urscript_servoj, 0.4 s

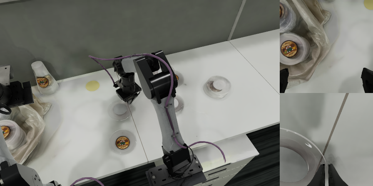R joints 10 123 83 -52 -1 -9, 378 -141 26, -3 1 -100, 32 -95 -2, 4. L joints 12 75 91 -78 6 11, 283 250 317, 46 0 -89, -1 -100 0, 90. Camera -221 4 855, 60 -20 -78, -32 -95 0
servoj([0.1743, 2.1424, 1.4566, -0.9119, -0.0112, -0.1546]) # right
rq_move(244) # right
servoj([0.2022, 1.3149, 1.5817, -1.3607, 0.0970, 0.1861]) # left
rq_move(0) # left

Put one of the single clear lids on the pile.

servoj([-0.1071, 1.8600, 1.2588, -0.9659, -0.0210, -0.0137]) # right
rq_move(255) # right
